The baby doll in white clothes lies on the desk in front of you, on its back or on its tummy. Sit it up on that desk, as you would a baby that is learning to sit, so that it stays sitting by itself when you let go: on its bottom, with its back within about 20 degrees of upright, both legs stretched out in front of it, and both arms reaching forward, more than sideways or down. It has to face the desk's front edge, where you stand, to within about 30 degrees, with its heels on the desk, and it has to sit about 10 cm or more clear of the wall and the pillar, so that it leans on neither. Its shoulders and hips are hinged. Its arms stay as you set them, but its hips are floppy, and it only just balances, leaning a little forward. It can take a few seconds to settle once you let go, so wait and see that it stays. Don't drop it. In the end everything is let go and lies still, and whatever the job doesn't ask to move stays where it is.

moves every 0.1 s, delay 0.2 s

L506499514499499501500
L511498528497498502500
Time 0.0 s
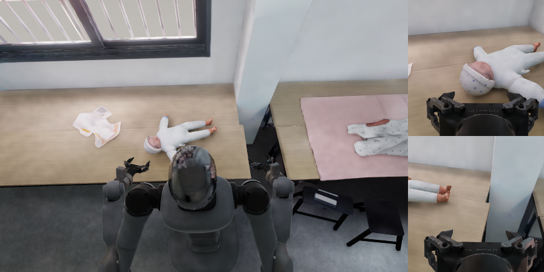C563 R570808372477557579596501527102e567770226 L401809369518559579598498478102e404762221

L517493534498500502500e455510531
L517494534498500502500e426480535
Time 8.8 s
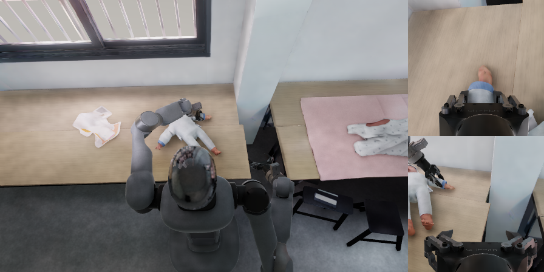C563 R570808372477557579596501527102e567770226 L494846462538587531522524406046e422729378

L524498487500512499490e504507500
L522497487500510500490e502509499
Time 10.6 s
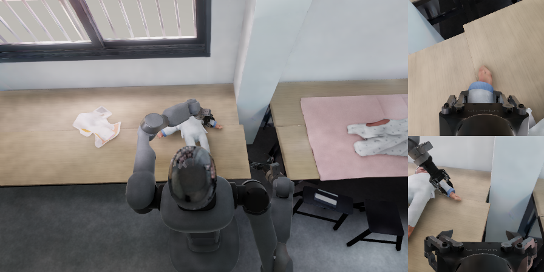C563 R570808372477557579596501527102e567770226 L513846446547587512479525405046e427734377

L504498499
L504498499
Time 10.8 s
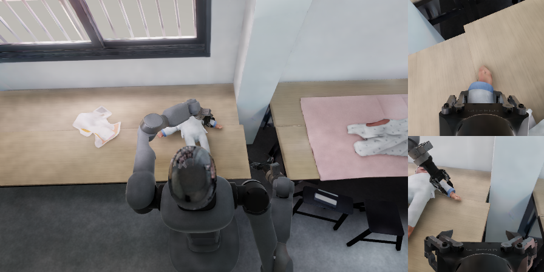C563 R570808372477557579596501527102e567770226 L513846446547587512480524405046e426735377

L504498499
L503499499
L502499500
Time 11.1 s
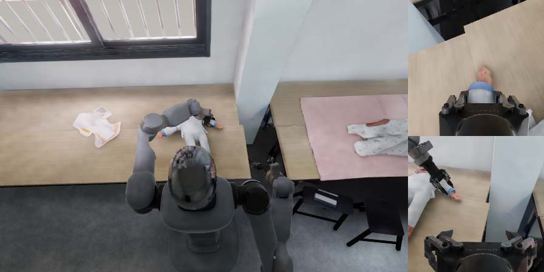C563 R570808372477557579596501527102e567770226 L513845446548587512480524405046e426735377

hold
hold
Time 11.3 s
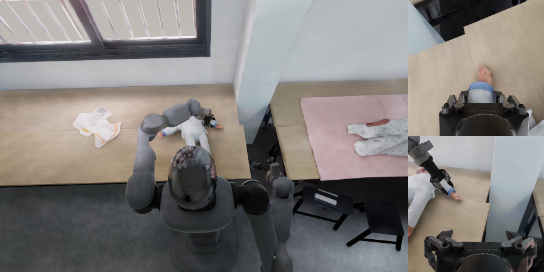C563 R570808372477557579596501527102e567770226 L514845445548587512479524405046e426735377

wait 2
L500500500500500500523
L500500500500500500523
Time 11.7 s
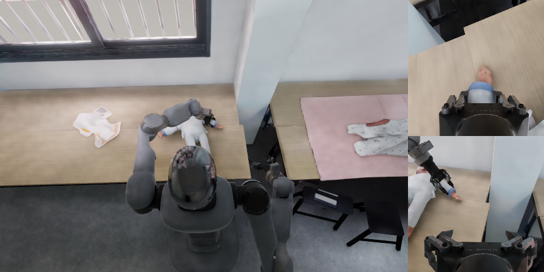C563 R570808372477557579596501527102e567770226 L514845445548587512479524405046e427735377

L499500500500500500518
L498501500500500500505
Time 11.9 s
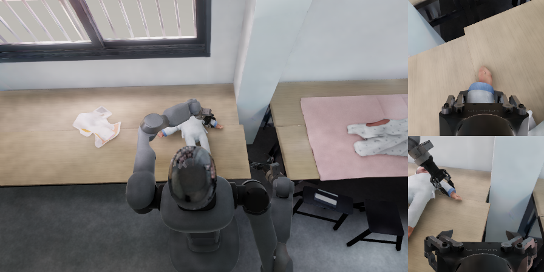C563 R570808372477557579596501527102e567770226 L514845445548587512480524405056e427735377

L498501500
hold
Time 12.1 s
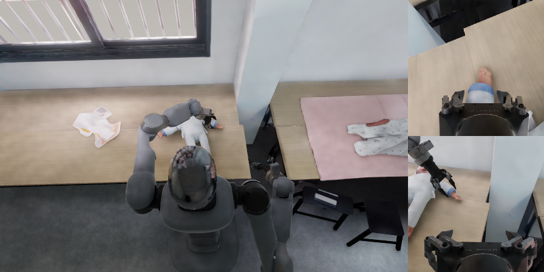C563 R570808372477557579596501527102e567770226 L514845445548587512479524405066e427735377

hold
R493503513500497500500 L496486499
R486505526500494499500 L493471499
R482505533500493499500 L492461501
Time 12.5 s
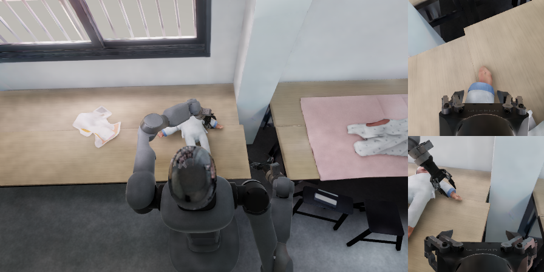C563 R569809373476557579596501528102e568771227 L514844445548587512479524405067e426734377

R488503521500495500500e532504521 L498475498e485491499
R489504521500495499500e535500523 L495479495499499499500e479496497
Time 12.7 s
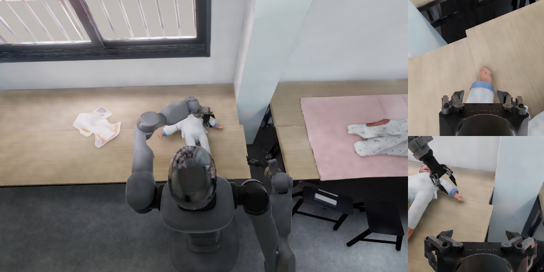C563 R566810379473557577595501532102e574774231 L512838445548587512480524405067e422730378

R486509526499493498500 L490475493498496497500
R481507532499492499500 L485468497499495497500
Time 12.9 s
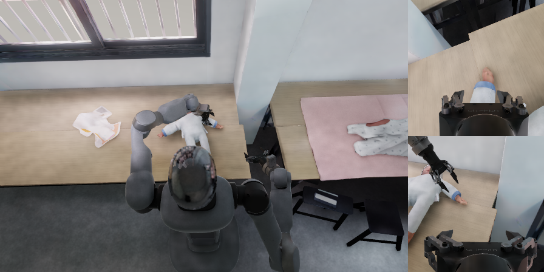C563 R564810383471557577594501535102e580776237 L511833445548587512480524405067e418727377

R489504521499495500500 L493477497500498498500
R489504522500495499500e529497528 L491480495499497497510
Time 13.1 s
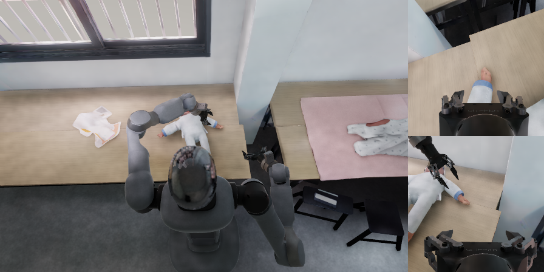C563 R562812387469558575592500539102e585776241 L508829444549586512483523404067e414727376

R484507527499493499500e535495537 L483478494498495496510
R482508531499491498500 L475472497499493496507
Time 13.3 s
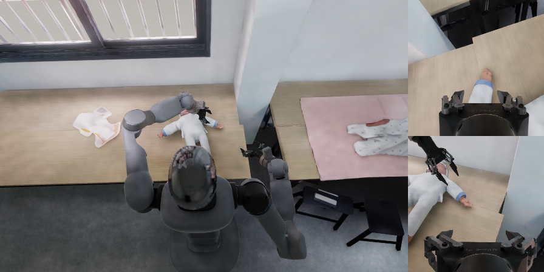C563 R558813393465558573590500543102e591778249 L506823444551585513486523404068e408723375

R489506521500495499500 L488481495499496497500e477498490
R489506520500495499500 L486484492499497497507e476502489
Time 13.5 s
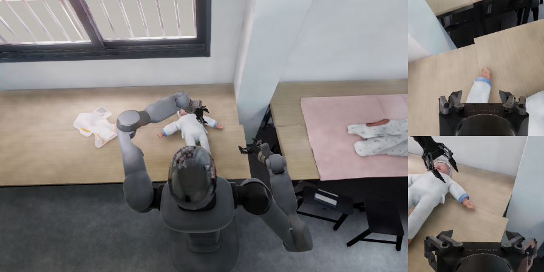C563 R556814397462559572589500546102e597777255 L502820443552584514490522403075e404722374

R485507524499492499500e526491540 L478484491498495496507
R484507530499491499500e530487549 L469482493498492496506
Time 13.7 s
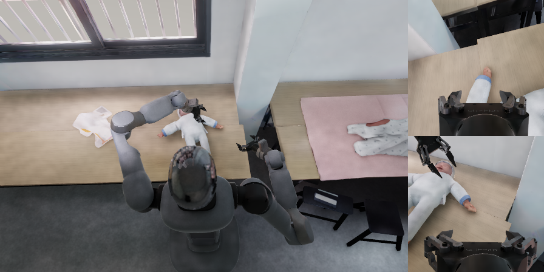C563 R552815403459559569586499551102e601778263 L498815442554583516494522403077e397721371

R493506520500495498500 L484486495499496497500
R491506518500495498500 L483489493499497497508
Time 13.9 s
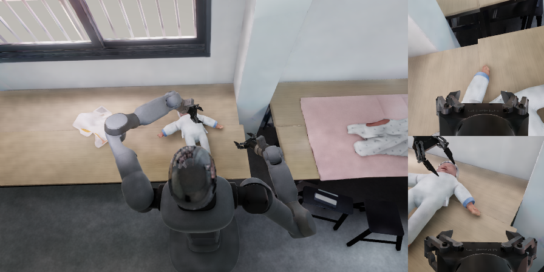C563 R549816408455560566583500556102e605777271 L492812441555582517500520402082e391721368

R487507521499493499500e512493537 L475489492499495496507
R486506526500492499500e512492543 L465488493499492496505
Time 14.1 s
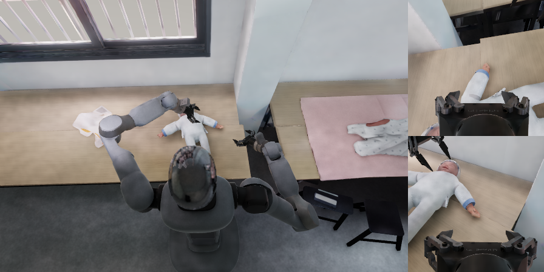C563 R547818412453560565581499559102e609776278 L488809440556581518503520402084e386720364

R494506518500495498500 L481492494499496497500
R492506515499494499500 L481494493499497497507e482507483
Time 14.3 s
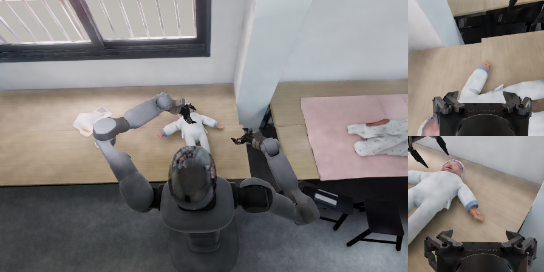C563 R543819416450561562577499563102e611775284 L481807439558579520509519402089e380720361

R489507518499493499500 L474495492498495496507e477509477
R488506523500493499500e501496537 L463498492497492496505
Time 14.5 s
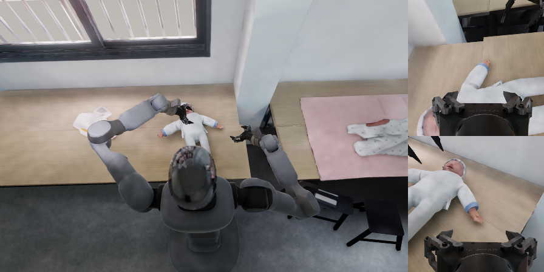C563 R542820419448561559575499567102e612775291 L477806437559578521512518402091e376720357

R490504515500495499500e503493526 L480498493498496497500
R494505513499495498500 L480500493499496497505
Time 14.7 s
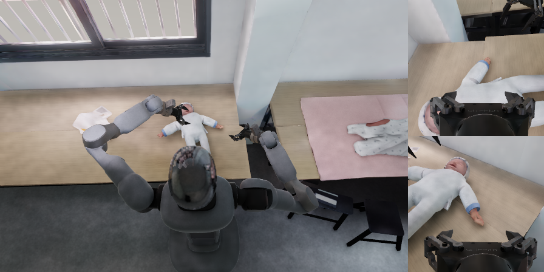C563 R539821423445562556571498570102e612774296 L470805436560577523517516403096e371722352

R490507515499493499500 L474501491499495496505
R488507520500492499500 L463504491498493496500
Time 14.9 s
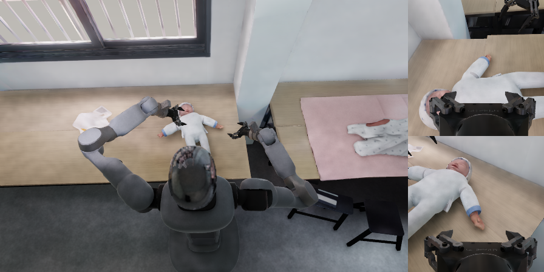C563 R537822426444563554568498573102e612774302 L466804435561576524520514403097e367722348

R492505513500495500500 L479502494499496498500
R493504512500495500500 L480505494499496498500e489508483
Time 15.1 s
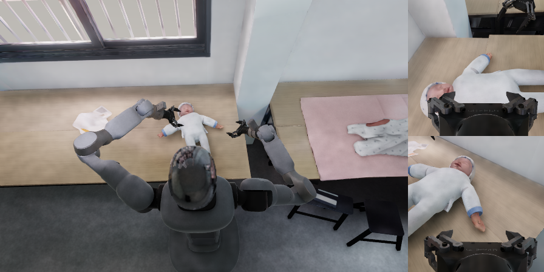C563 R535824429442564550564498577102e611774307 L459805434562574526525513404100e364723344

R490506512499493499500e496495525 L474507492498495496500e487510478
R488506515499493499500e494494529 L463511491497493496500
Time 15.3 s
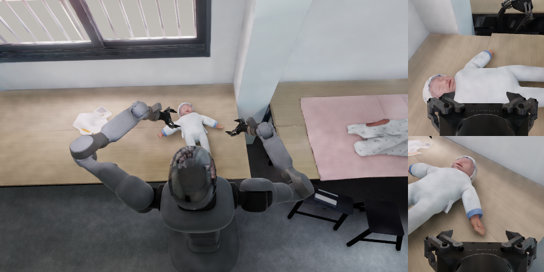C563 R534825431440564548561498579102e610774311 L455805432562573527528512405101e361723339

R493504511500495499500 L478506496499495497500
R493505509500495499500 L479508496499496497500
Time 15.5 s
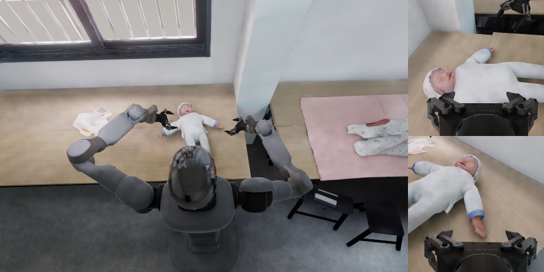C563 R532826433438564545558498582102e609774315 L450807431563572528531510405101e359725336

R491507510499493499500 L474511493499495496500
R489507512499492499500 L464516492498492497500
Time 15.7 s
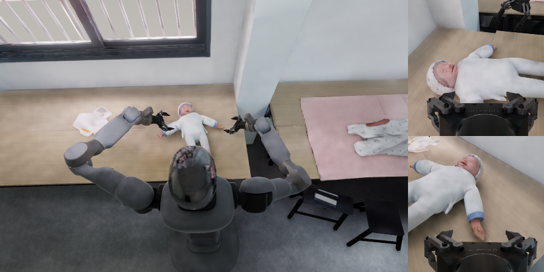C563 R530827436437565542553497584102e608773320 L444808430564571530535508407101e356726331

R494504509500496500500 L478512495498495498500
R494504507500496500500 L481513496498496497500
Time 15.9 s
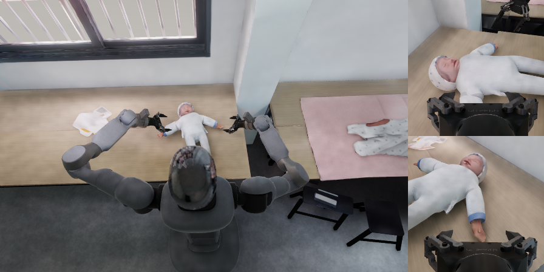C563 R528828437435566538549498587102e606773324 L438811428564569532539506408101e355726328

R492507506499493499500 L476517495499494496500
R490506508499492499500 L468523492498493497500e495508484
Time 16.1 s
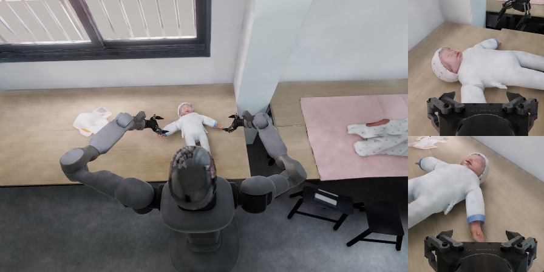C563 R527829439434566536546498589102e604773328 L434813427565568533542504410101e353726325

R494504507500495499500 L479516494498495498500e497507489
R496504505500496499500 L486512498
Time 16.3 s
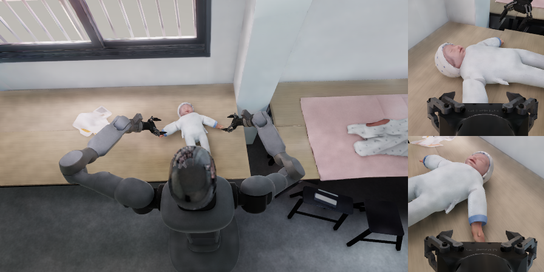C563 R525830440432566532541498591102e602772331 L429817426565567536546502411101e353727323

R495505502499495499500 L488512499
R495504503499496500500 L487514497
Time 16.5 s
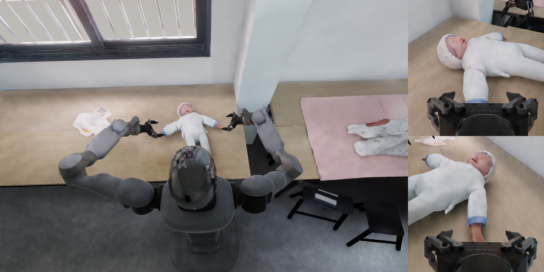C563 R524831441432567529538498593102e600772334 L425820425565567537549500413101e352729321

R496503503500497500500 L489512498
R498503502500497499500 L491510498
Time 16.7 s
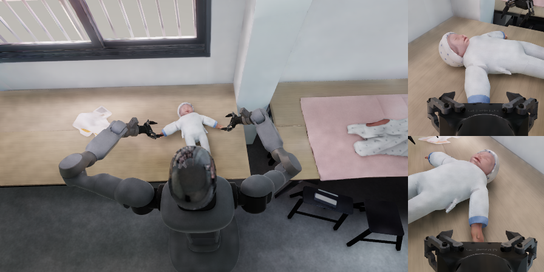C563 R523832441431567527535498594102e599772336 L423821425565566537549501413101e352729321

R497501501 L493509498
R497500502500498500500 L495507498
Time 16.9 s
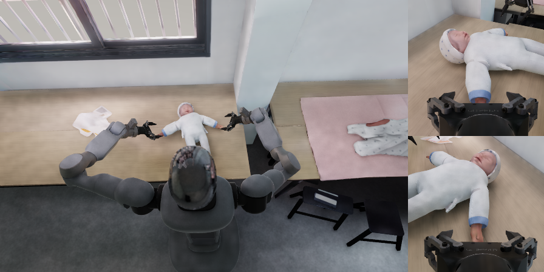C563 R523833442431567525532498595102e598771338 L421824424565566537549500413101e352730320

R497501501 L496506499
R498502501 L496506499
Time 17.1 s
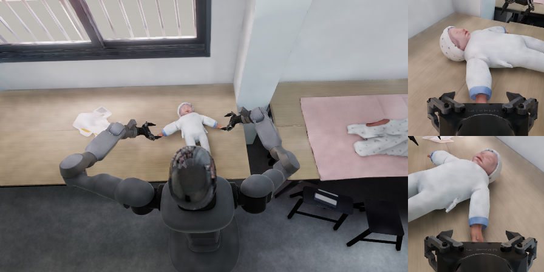C563 R522833442431568524532498595102e598771339 L420825424565566537549500413101e352730320

R498502501500498500500 L496506499
R498501501 L495506499
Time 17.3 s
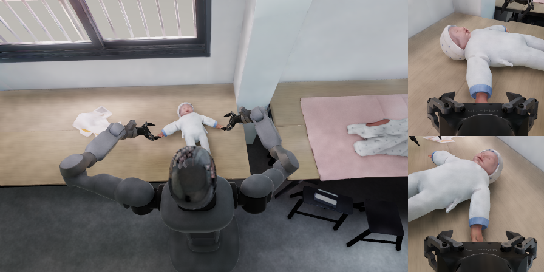C563 R522833442430568524530498595102e597771340 L419826424565566537549500413101e352730321

R498500501 L497504499
L499503499
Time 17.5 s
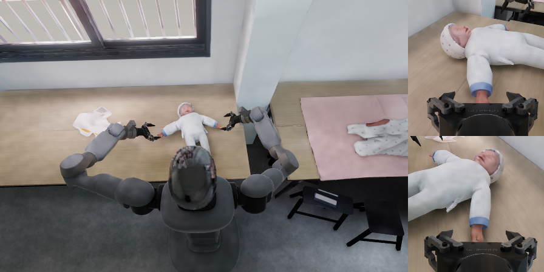C563 R522833442430568523529498596102e597771340 L418827424565566537549500413101e352730321

hold
hold
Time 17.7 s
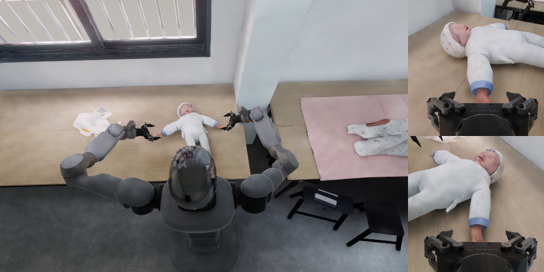C563 R521833442430568523529498596102e596771340 L418828424565566537549500413101e352730321

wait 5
R492509503500499500494 L505506503500500500494
R484517506500499500494 L512513506500500500494
R479522506499500501488 L516516507499500500488
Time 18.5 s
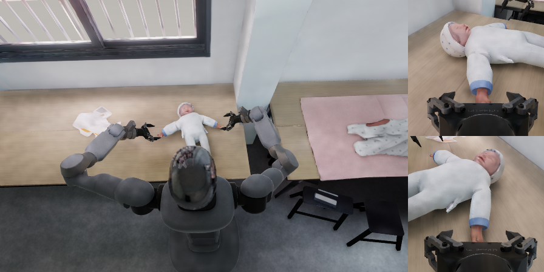C563 R521834443430568522529498596101e595771341 L418829424565567537549500413100e352731321

R480522506499500501490 L515516508499499501491
R481522507499500500488 L515518509499499501488
